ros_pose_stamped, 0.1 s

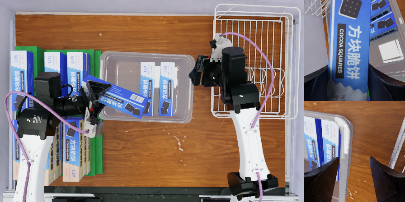R 540 -158 134, 43 36 -83, 10 -93 -35, 56. L 459 148 215, 12 -88 -46, -77 21 -60, 53. Camera 452 8 971, -2 0 -100, 2 -100 0
right_pose: {position: {x: 0.5397, y: -0.1577, z: 0.1337}, orientation: {x: -0.956, y: -0.011, z: -0.228, w: 0.186}}
right_gripper: {position: 0.0561}
left_pose: {position: {x: 0.4595, y: 0.1477, z: 0.2152}, orientation: {x: 0.399, y: -0.757, z: 0.487, w: 0.175}}
left_gripper: {position: 0.0533}

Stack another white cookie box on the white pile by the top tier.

right_pose: {position: {x: 0.5441, y: -0.1387, z: 0.1843}, orientation: {x: -0.923, y: -0.086, z: -0.300, w: 0.226}}
right_gripper: {position: 0.0558}
left_pose: {position: {x: 0.4593, y: 0.1448, z: 0.2183}, orientation: {x: 0.393, y: -0.754, z: 0.494, w: 0.180}}
left_gripper: {position: 0.0125}
